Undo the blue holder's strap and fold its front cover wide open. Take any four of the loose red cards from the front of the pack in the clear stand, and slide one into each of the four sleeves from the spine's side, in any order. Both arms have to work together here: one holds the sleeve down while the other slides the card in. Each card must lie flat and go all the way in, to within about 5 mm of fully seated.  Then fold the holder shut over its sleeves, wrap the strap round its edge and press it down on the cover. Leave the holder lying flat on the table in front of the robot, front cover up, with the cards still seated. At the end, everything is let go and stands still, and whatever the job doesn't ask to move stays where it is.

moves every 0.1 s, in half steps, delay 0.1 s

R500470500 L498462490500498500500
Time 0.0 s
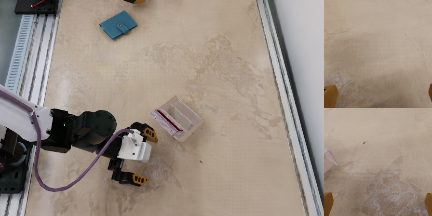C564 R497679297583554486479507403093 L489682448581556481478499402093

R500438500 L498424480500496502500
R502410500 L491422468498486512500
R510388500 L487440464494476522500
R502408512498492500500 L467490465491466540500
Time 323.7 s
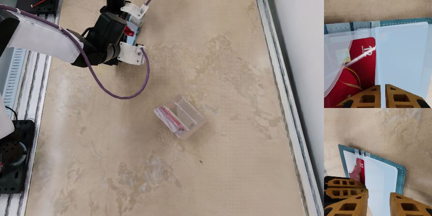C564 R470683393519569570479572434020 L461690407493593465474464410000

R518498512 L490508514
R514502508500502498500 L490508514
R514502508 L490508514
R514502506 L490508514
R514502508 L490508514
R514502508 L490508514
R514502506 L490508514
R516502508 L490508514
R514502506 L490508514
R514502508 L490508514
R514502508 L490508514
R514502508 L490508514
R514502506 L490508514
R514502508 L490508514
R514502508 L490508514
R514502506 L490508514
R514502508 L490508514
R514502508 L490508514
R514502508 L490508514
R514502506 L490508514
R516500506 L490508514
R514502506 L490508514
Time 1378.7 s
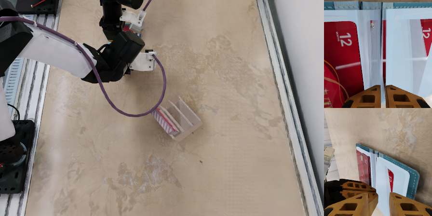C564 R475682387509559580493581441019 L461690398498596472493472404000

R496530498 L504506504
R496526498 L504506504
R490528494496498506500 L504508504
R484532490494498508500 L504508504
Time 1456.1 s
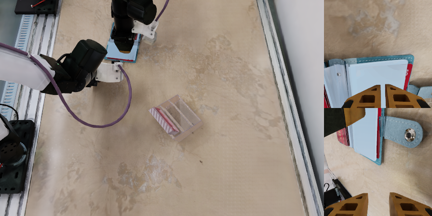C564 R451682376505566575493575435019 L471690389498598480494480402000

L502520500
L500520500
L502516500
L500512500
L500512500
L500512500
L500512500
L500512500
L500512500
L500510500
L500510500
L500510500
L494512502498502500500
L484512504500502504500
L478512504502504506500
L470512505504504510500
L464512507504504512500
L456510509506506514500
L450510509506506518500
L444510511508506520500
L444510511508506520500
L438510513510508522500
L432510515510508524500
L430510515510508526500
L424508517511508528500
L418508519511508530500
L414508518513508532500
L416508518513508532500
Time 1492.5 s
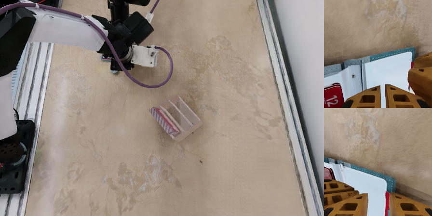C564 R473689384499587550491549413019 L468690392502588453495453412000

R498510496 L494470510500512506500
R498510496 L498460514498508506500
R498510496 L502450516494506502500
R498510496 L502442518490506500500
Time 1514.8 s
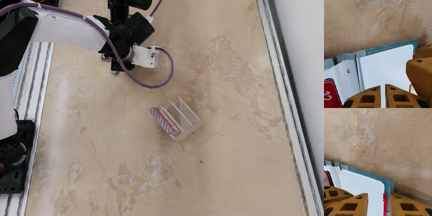C564 R474689384499588548490548413018 L466690392495591458491458410000

R502480522504494496495 L500512502
R502478526508494496500 L500512502
R501476528508494496500 L500512502
R501474530510494494500 L500510502
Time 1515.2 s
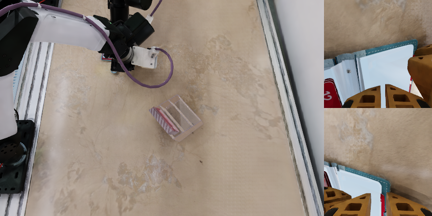C564 R474690383499588547490547412013 L466690392495591458491458410000

R503474532510494494500 L500510502
R503472534512492494500 L500512502
R503472534512492494500 L500512502
R503472534512492494500 L500512502
R503474532510494494500 L500512502
R503474532510494494500 L500510502
R503474532510494494500 L500512502
R503474532510494494500 L500512502
R503474532510494494500 L500512504
R503474532510494494500 L500512504
R505474532510494494500 L500512502
R505474532510494494500 L498512502
R505472532510494494500 L498512502
R505468532510494494500 L500512502
R505466532510494496500 L500512504
R505464532510494496500 L500512502
R505462532510494496500 L500512502
R505460534510494496500 L498512502
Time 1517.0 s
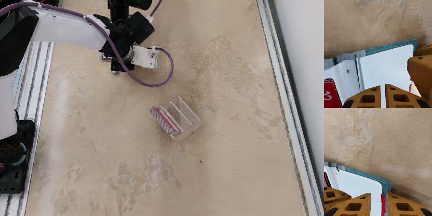C564 R474690383499589546490546412013 L466690392495591458491458410000

R505456534510494496500 L500512502
R505454534510494496500 L500512502
R505454534512494496500 L500512502
R505454534514494494500 L500512502
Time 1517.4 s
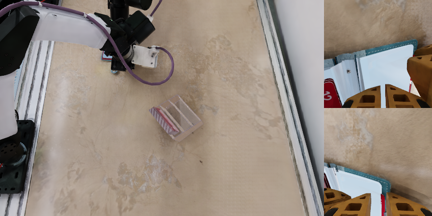C564 R474690383498589545490544411013 L466690392495591458491458410000

R505454534514494494500 L500512502
R505454534514494494500 L500512504
R505454534514494494500 L500512504
R505454534514494494500 L500512502
R505454534514494494500 L498512502
R505456534516494494500 L498512502
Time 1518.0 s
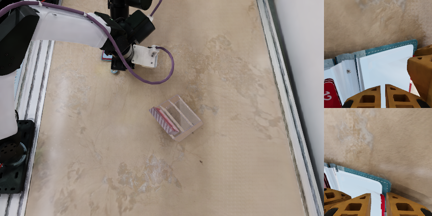C564 R474690383498590544490544411013 L466690392495591458491458410000

R505460532516494494500 L500512504
R505462532516494494500 L500512504
R507462532516494494500 L500512504
R507462532516494494500 L500512504
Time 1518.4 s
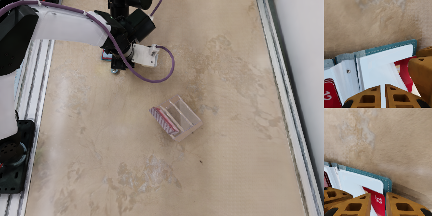C564 R474689383498590544490543410013 L466690392495590457492457410000

R505464532516494494500 L500512504
R505466532516494494500 L500512504
R507466532516494494500 L500512506
R505466532516494494500 L500512504
R505466532516494494500 L500512504
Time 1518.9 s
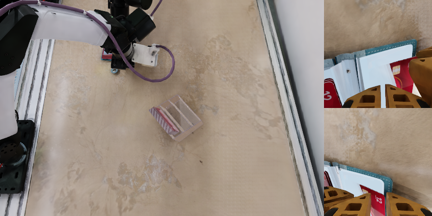C564 R474689383497590543490543410013 L466690392495590457492457410000

R507466532516494494500 L500512504
R505466532516494494500 L500512504
R505466532516494494500 L500512506
R507468532518494494500 L502512504
R507468532518494494500 L500512504
R505468532518494494500 L500512504
R505468532518494494500 L500512504
R505468532516494494500 L500512506
R505464532522496492500 L500512504
R505462532528498493500 L500512504
R503464532532498491500 L500512504
R503464530536498491500 L500512504
R501460528538498491500 L500512504
R502456526538498491500 L502512504
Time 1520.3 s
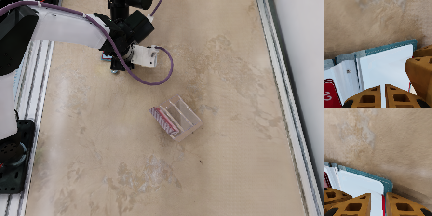C564 R473690384499589546490546412013 L466690392495590457492457410000

R502456524538498491500 L502512504
R502456524536498493500 L502510504
R500458524536498493500 L502510504
R500458522536498493500 L500510504
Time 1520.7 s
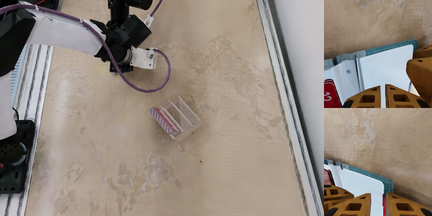C564 R473690384502585553490552415013 L466690392495590457492457410000

R498458522536498493500 L500510504
R498458520536498493500 L502510504
R498460520532496495500 L502510504
R498460522528496497500 L500510504
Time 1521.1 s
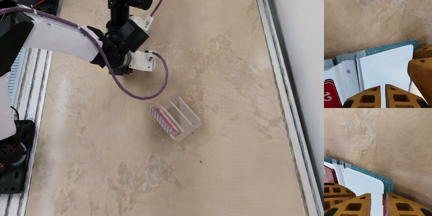C564 R473689384505581558490558419013 L466690392495590457492457410000

R498462520522494496500 L500510504
R498466520520494496500 L502510504
R498466520520494496500 L500510504
R498466520520494496500 L500510504
R498466520520494496500 L502510504
R498466520520494496500 L502510504
R498466520520494496500 L500510504
R498466520520494496500 L502510504
R498466520520494496500 L502510504
R498466520520494496500 L500510504
R498464520520494494500 L502510504
R498462520520494494500 L500510504
R498458520520494494500 L502510504
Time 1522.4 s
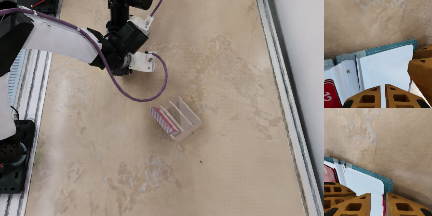C564 R473689384505580560490560420013 L466690392495590457492457410000

R500456520520494494500 L500510504
R500454520520494492500 L500510504
R500452522522494492500 L502510504
R500448522522494492500 L502510504
R502446522522494492500 L500510504
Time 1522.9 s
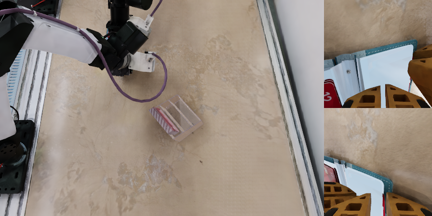C564 R473689384505580560490560421013 L466690392495590457492457410000

R502446522522494492500 L502510504
R500446522522494492500 L502510504
R502446522522494492500 L500510504
R502448522522494492500 L502510504
R502448522520494492500 L502512506
R502448522520494492500 L502512504
R502448522520494492500 L500512504
R502448522520494492500 L502510504
R502448522520494492500 L502512504
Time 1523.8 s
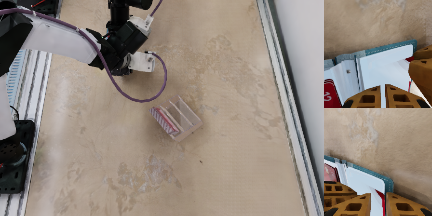C564 R473689384506580560490560421013 L466690392495590457492457410000

R502452522520494494500 L500512506
R502462520518494494500 L500514506
R502472518516496496500 L500516506506500500500
R502480518512496496500 L500518506506500500500
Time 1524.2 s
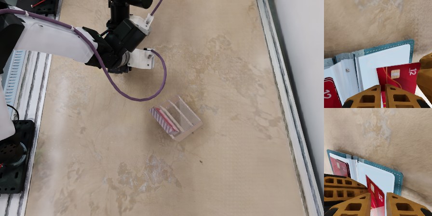C564 R473685384507578563492563423013 L466689391494590456493456411000

R504480516512496496500 L500518506506500500500
R504482516512496496500 L500518506506500500500
R504482516512496498500 L500518506506500500500
R502482518516496498500 L500514506508500500500
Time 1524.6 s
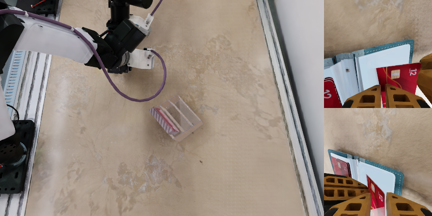C564 R473685384507577563492564423013 L466689391494590456493455411000

R500482518522496498500 L498512508508500502500
R500486518526496498500 L498510506508500500500
R500490516526496498500 L500508506506500500500
R500494516524496498500 L500508506506500500500
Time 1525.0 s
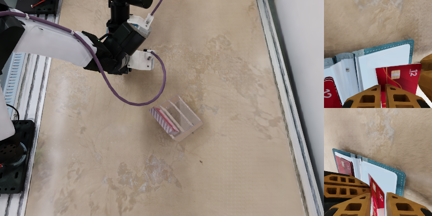C564 R473685385507573568491568427013 L466689391494590456493456411000

R500494516522496498500 L500506506506500500500
R498496516522496498500 L500506506506500500500
R498496516522496498500 L500506506506500500500
R498498516522496498500 L500504506506500500500
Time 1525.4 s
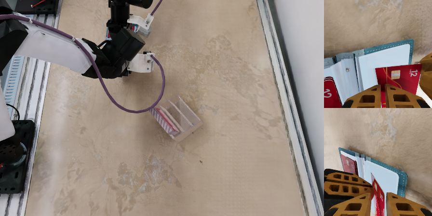C564 R473684385507568573491574433013 L466689392494590456493456411000

R498500516522496500500 L500504506506500500500
R498502514522494500500 L500504506506500500500
R498506514522494500500 L500504504506500500500
R498508512516496500500 L500506504506500500500
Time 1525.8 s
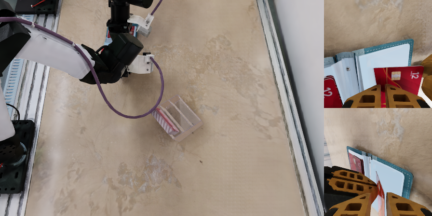C564 R473683385508561579492579440013 L466689392494590456493456411000

R498512510512496502500 L500506504
R500514510506496502500 L500510504
R502512510504496500500 L500514504
R502514508 L500514504
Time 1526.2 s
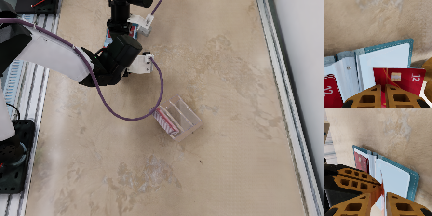C564 R473682386508558581493582443013 L466689392494590456493456410000

R502514508 L500514504
R502514508 L500514504
R502514508 L500514504
R502514508 L500514504
R502514508 L500514504
R502514508 L500514504
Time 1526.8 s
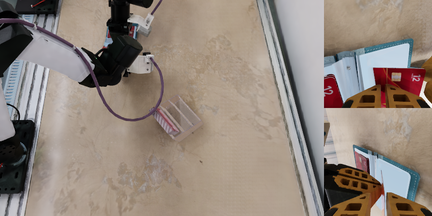C564 R473682386507557582493582443013 L466689392494590456493456410000

R502514508 L500514504
R502516508 L500514504
R502518508 L500514504
R502520506500498500500 L500514504
R502522506 L500514504
R500522506 L500514504
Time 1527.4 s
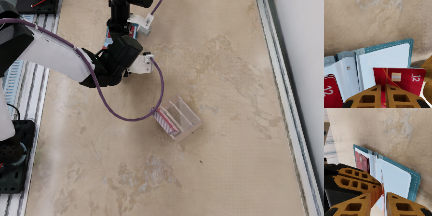C564 R473682386507557582493582444013 L466689392494590456493456410000

R500524504498500502500 L500514504
R500526504 L500514504
R500528504 L500514504
R500528502 L500514504
